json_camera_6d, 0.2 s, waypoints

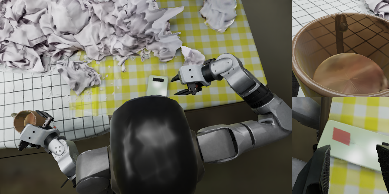R 95 -31 622, -73 30 62, -21 -95 21, 40. L -390 83 650, -82 -44 37, 51 -85 12, 78. Camera 755, 0 -20 -98
{"right": {"position": [0.095, -0.031, 0.622], "rotation": [-0.655, -0.024, -0.756, -0.210, -0.954, 0.213], "gripper": 0.040}, "left": {"position": [-0.390, 0.083, 0.650], "rotation": [-0.258, -0.290, -0.922, 0.515, -0.849, 0.122], "gripper": 0.078}}

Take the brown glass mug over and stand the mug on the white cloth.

{"right": {"position": [0.096, -0.031, 0.622], "rotation": [-0.655, -0.030, -0.755, -0.206, -0.954, 0.216], "gripper": 0.040}, "left": {"position": [-0.401, 0.085, 0.652], "rotation": [-0.258, -0.276, -0.926, 0.334, -0.925, 0.183], "gripper": 0.037}}
